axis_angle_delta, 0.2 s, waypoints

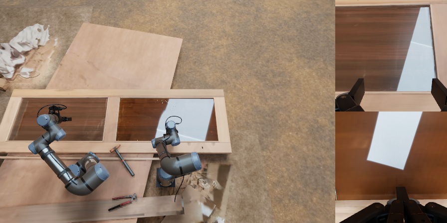R 339 -401 29, 0 0 -100, 0 -100 0, 1. L 367 419 392, 46 0 -89, -1 -100 0, 87. Camera -373 -358 1977, 45 -1 -89, 0 -100 1

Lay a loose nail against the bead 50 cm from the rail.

right position: -0.3 0.1 -0.9; gripper: 0.0
left gripper: 8.7
